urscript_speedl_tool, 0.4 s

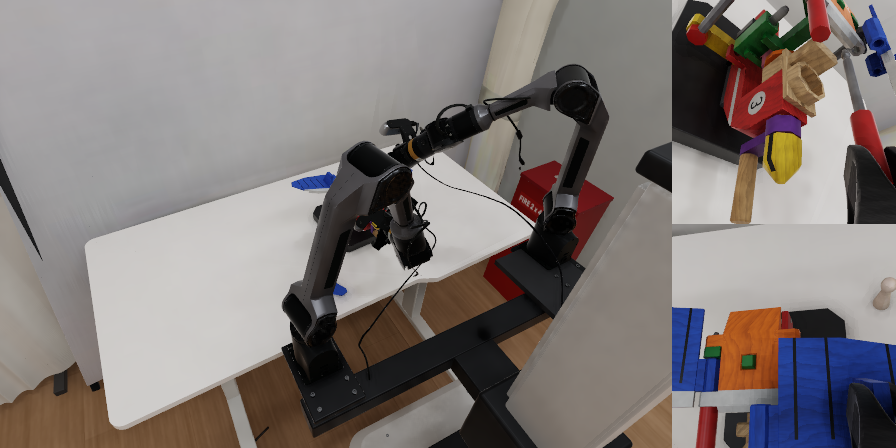R 133 631 895, -45 75 48, 85 19 49, 8. L 123 664 754, -13 36 92, 60 -72 36, 11. Camera 840, 0 68 73, 100 0 0

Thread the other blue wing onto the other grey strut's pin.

speedl(in_tool([-0.001, -0.001, 0.002, 0.00, 0.00, 0.01]), a=5) # right
rq_move(255) # right
speedl(in_tool([0.000, 0.000, 0.000, 0.00, 0.00, 0.00]), a=5) # left
rq_move(255) # left
